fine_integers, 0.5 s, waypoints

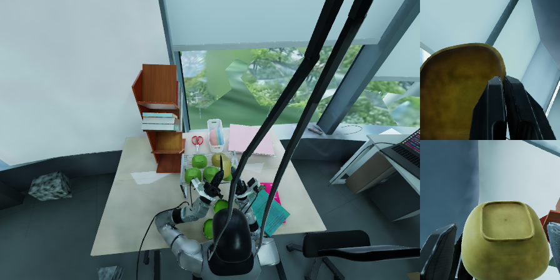R 274 -49 378, 46 27 85, 88 1 -48, 69. L 252 8 426, 58 -54 61, -81 -34 47, 1. Camera -115 66 1021, 67 -3 -74, -6 -100 -1
27351,-4863,37802,-5914,1719,-14513,6892,25185,841,42579,10379,-632,16147,148

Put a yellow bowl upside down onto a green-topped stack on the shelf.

29568,-3314,41249,-5869,1003,-14313,6900,25186,840,42584,10400,-594,16167,0
